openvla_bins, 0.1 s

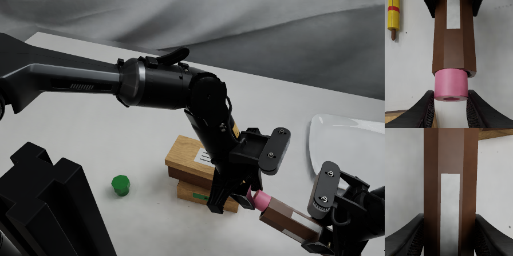R 199 172 533, -40 48 78, 46 -64 62, 42. L 100 113 551, 43 74 52, -47 68 -57, 29. Camera 616, 0 -70 -72

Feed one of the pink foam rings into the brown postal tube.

128 128 128 128 128 128 79 130 129 128 128 128 128 48
